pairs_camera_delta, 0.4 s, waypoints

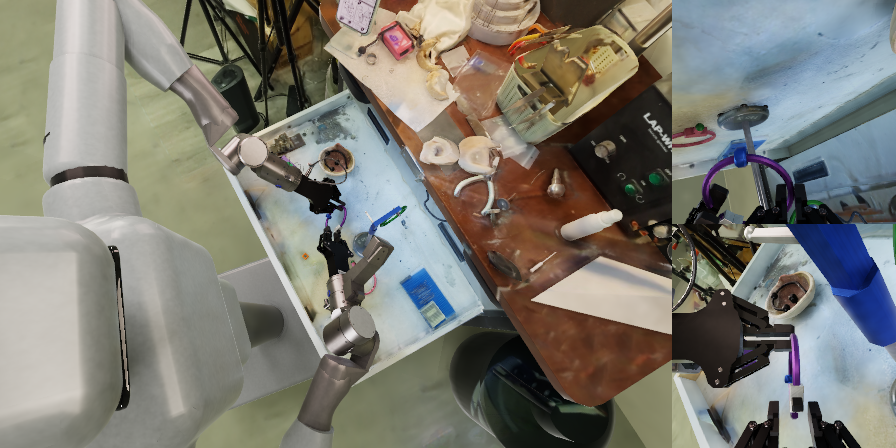R -9 23 835, -14 -71 69, 74 39 55, 23. L 10 -45 845, 74 37 56, 45 -89 -1, 6. Camera 924, 0 -25 -97

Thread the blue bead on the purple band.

R: position x=+1 y=+26 z=-16 rotation rx=+0.9 ry=+1.6 rz=-5.4 grip=+1 | L: position x=+0 y=+0 z=+0 rotation rx=+0.1 ry=+0.0 rz=-0.1 grip=-6
